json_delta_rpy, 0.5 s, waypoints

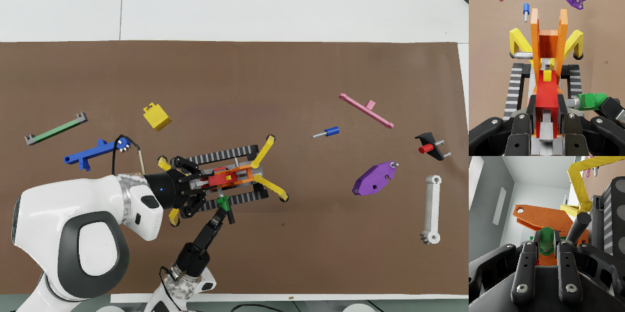R 389 30 131, 84 -52 12, 3 -17 -98, 22. L 467 57 172, 15 -70 -69, -98 -22 1, 25. Camera 462 0 748, 11 0 -99, 0 -100 0

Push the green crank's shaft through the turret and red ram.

{"right": {"position": {"x": 12.9, "y": 6.0, "z": -1.0}, "rotation": {"roll": 1.0, "pitch": 0.7, "yaw": -1.0}, "grip": 0.00}, "left": {"position": {"x": 0.0, "y": -0.1, "z": 0.0}, "rotation": {"roll": 0.0, "pitch": 0.1, "yaw": 0.0}, "grip": 0.00}}
